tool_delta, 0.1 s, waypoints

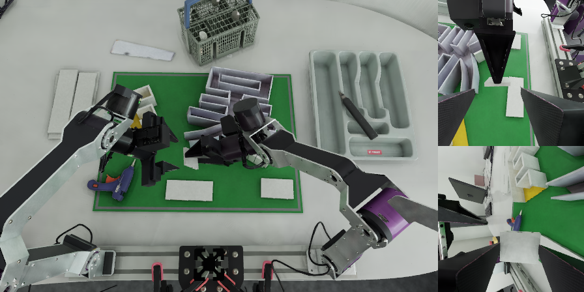R -50 732 245, -86 50 -7, 50 87 4, 54. L -95 688 240, 59 80 4, 7 -1 -100, 63. Camera 861, 1 94 35, 100 -1 0

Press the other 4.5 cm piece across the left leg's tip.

R499503501499499499460 L498499501501499500501
